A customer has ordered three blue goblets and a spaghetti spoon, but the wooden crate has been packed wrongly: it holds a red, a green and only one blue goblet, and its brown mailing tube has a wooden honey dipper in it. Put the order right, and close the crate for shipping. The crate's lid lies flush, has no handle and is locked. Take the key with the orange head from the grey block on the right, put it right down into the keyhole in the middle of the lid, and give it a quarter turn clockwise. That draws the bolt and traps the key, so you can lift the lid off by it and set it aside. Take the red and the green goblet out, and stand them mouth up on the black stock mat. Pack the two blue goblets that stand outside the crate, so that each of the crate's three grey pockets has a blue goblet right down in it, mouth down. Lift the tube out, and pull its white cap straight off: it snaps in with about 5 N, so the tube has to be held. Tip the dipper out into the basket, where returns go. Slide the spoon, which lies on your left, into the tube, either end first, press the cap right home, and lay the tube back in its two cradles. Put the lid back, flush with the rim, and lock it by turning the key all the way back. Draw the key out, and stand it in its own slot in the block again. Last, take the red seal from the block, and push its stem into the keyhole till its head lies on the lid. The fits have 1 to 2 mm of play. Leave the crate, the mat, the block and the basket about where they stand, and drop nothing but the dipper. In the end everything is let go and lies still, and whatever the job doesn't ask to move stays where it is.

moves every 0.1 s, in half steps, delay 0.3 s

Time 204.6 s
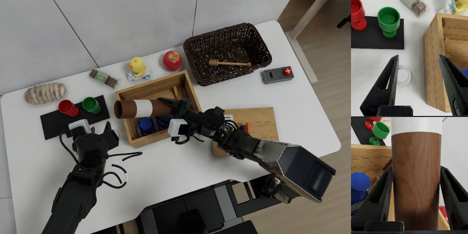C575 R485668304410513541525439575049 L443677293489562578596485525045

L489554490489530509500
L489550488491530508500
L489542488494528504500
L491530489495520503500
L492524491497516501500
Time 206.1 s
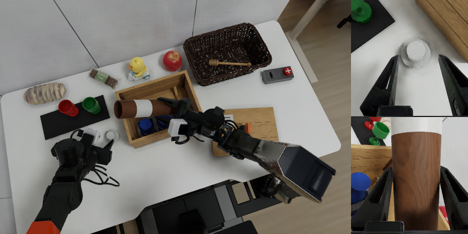C575 R485668304410513541525439575049 L440699287522571567595500469045

hold
L501510504
L502520507
L504534512
L504536512
L507534511
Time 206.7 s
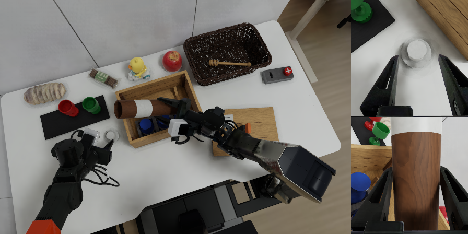C575 R485668304410513541525439575049 L440700287522570568595501469045

L506522506
L504516508
L503512509
L505514510
L505514510
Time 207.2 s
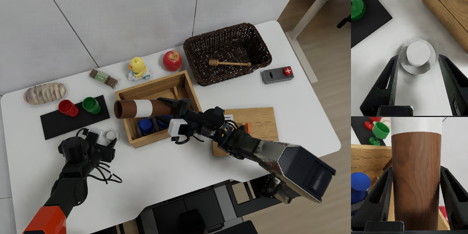C575 R485668304410513541525439575049 L441706290522570567595500469045

L504510508
L504508508
L503506509
L503504509
L503502505
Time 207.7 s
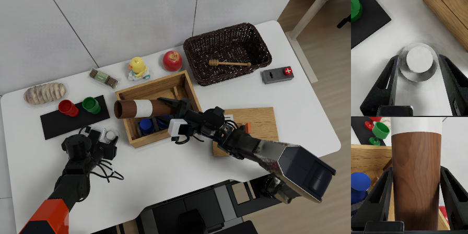C575 R485668304410513541525439575049 L442709292522571567595500469045

hold
L501498503
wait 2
L501498503500500500460
L499498502500500500460
L499498502500500500469
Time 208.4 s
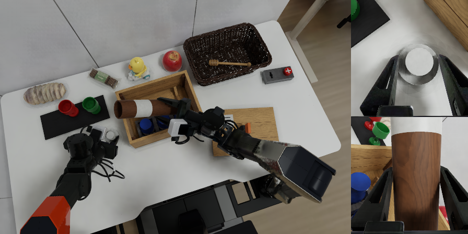C575 R485668304410513541525439575049 L442710293522571567595500469045

L500500500500500500473
L500498500500500500473
L500500500500500500473
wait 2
L500484500
L501468498
L503442505502496492490
L505420510506492487490
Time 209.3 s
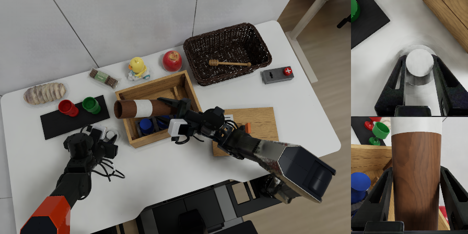C575 R485668304410513541525439575049 L442710293522572566595499469028

L508410515509486480490
L510410516507480471490
L511410512508480469490
L510410508507482471490
L512408502507484471490
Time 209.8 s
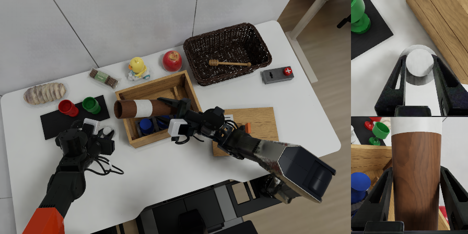C575 R485668304410513541525439575049 L443694295524568570597485480028

L513408500508484469490
L513406494506484468490
L512406489506486468490
L513404485507488466490
L513406481507488466490
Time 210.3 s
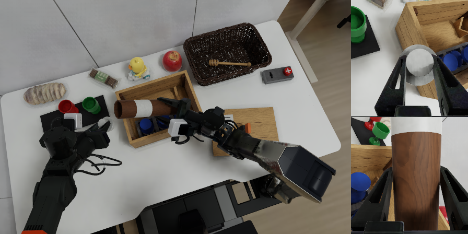C575 R485668304410513541525439575049 L446673296529558576591459497028

L510408476504486468490
L509408472504488468490
L513408466505490466490
L512410464505490466490
L518442478503494478490
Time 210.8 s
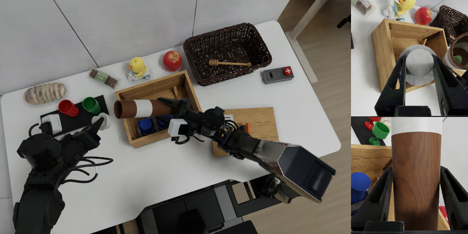C575 R485668304410513541525439575049 L448652291534547582574433508028

L520472496504498489490
L520494504501500492490
L512506508
L510510509
L510512509
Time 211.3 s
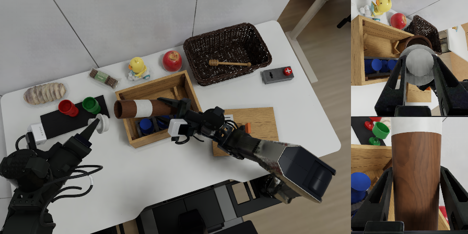C575 R485668304410513541525439575049 L452639287538538584559420510028

L510514509
L506510506
L503506503
hold
hold
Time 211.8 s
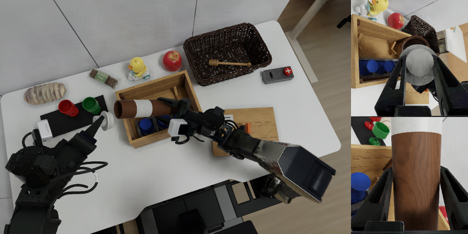C575 R485668304410513541525439575049 L454641288538538584559420509028

hold
L501502509
L501502515
L505506529
L506506540
L510508535
L511510525
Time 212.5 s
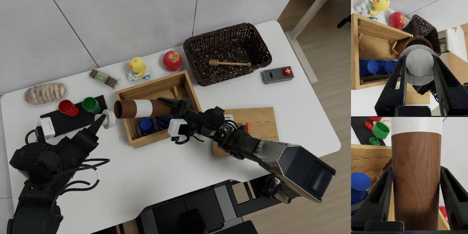C575 R485668304410513541525439575049 L455642291538539584559420510028

L513510513
L515510507
L516512503
L520516504
L520516504
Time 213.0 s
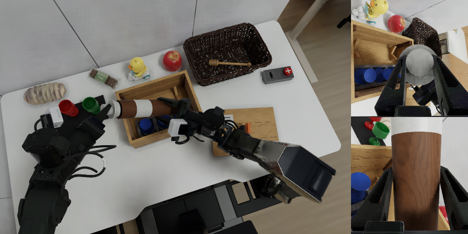C575 R485668304410513541526439575049 L457644297538538584559420510028

L524516504
R497498497 L521514499
L517512499
L513508500
L513508498
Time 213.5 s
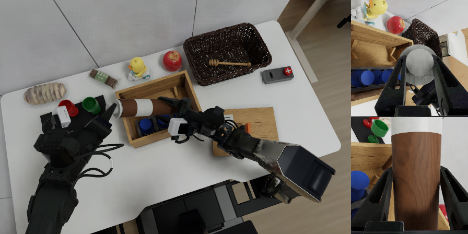C575 R486668305410514542526439575049 L460647298536538585559420510028

R499498497 L513508498
R499498496 L508502496
R499498496 L502494494
R499498497 L498492493
L496490494
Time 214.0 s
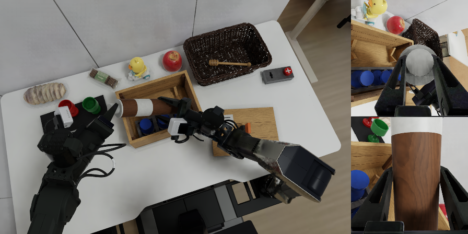C575 R486669305410514542526439575049 L460647299536537586559420510028

L495494496
L499496497
hold
hold
L501498498501500503519
